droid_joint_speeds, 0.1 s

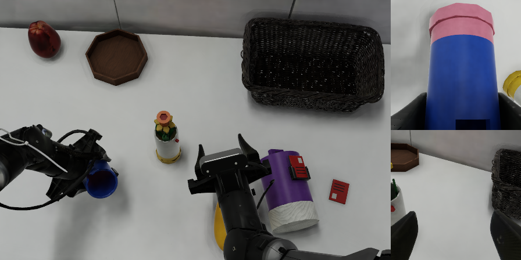R joints 57 106 -42 56 -50 -36, 347 -40 151, 91 23 -35, 29 -94 15, 69. L joints -6 94 -47 -30 37 -36, 306 201 85, 21 -32 -93, 79 -50 35, 58. Camera 16 -16 951, 41 3 -91, 7 -100 0

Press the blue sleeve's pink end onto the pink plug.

[-0.21, 0.29, -0.22, -0.08, 0.04, 0.50, 0.30, -0.22, -0.19, 0.29, 0.20, -0.23, 0.36, 0.53]
